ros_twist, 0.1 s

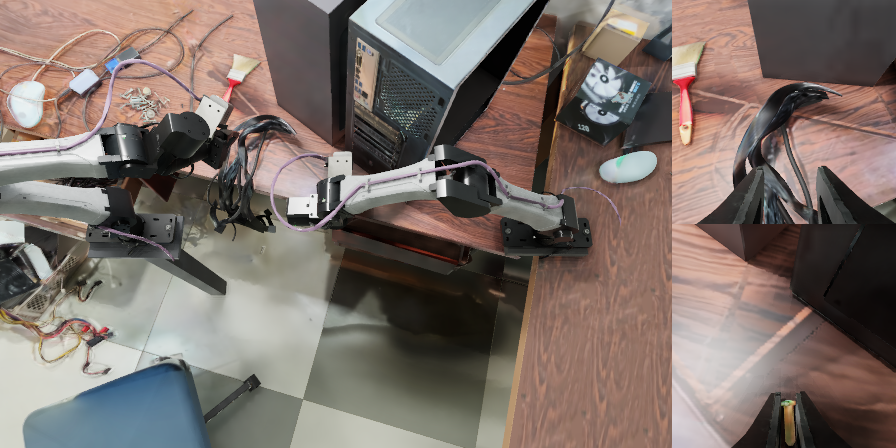R 127 -11 13, 71 -8 -70, -2 -100 10, 7. L 171 232 172, 65 -43 -63, -55 -84 0, 26. Camera -287 -6 979, 30 1 -95, 1 -100 -1

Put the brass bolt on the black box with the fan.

right_twist: {linear: {x: -0.001, y: 0.010, z: 0.012}, angular: {x: 0.04, y: 0.00, z: 0.03}}
right_gripper: {position: 0.003}
left_twist: {linear: {x: 0.000, y: 0.000, z: 0.000}, angular: {x: 0.00, y: 0.00, z: 0.00}}
left_gripper: {position: 0.026}
